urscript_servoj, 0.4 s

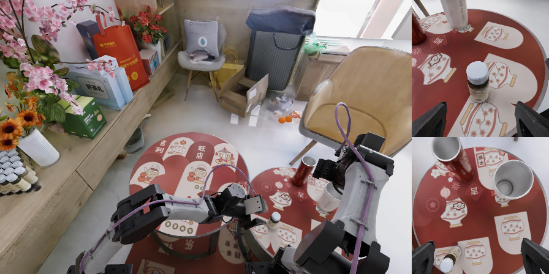R joints -40 76 78 -67 -2 -5, 236 -498 242, 35 -24 -91, -56 -83 0, 80. L joints -67 133 85 20 20 10, 184 -278 77, 1 -89 -45, -100 -1 1, 61. Camera -98 -53 813, 69 -2 -72, -2 -100 1
servoj([-0.6984, 1.3302, 1.3608, -1.1695, -0.0417, -0.0930]) # right
rq_move(28) # right
servoj([-1.1763, 2.3196, 1.4814, 0.3469, 0.3459, 0.1738]) # left
rq_move(82) # left

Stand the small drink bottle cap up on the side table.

rq_move(29) # right
servoj([-1.1723, 2.3100, 1.4797, 0.3352, 0.3595, 0.1802]) # left
rq_move(78) # left
